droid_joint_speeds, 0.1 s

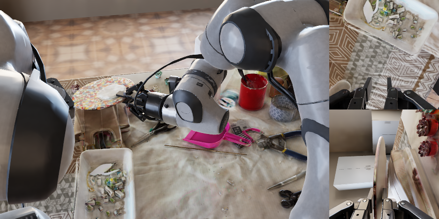R joints 16 39 3 -113 144 123 -74, 677 38 105, 66 73 -16, -13 -10 -99, 16. L joints 25 -29 -33 -157 -20 131 75, 367 258 184, 0 0 -100, -93 -37 0, 30. Camera -349 82 887, 76 -13 -63, -17 -99 0

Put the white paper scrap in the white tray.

[0.04, 0.05, 0.00, 0.10, 0.02, 0.16, 0.04, 1.00, 0.00, 0.00, 0.00, 0.01, 0.00, 0.00, 0.00, 0.66]
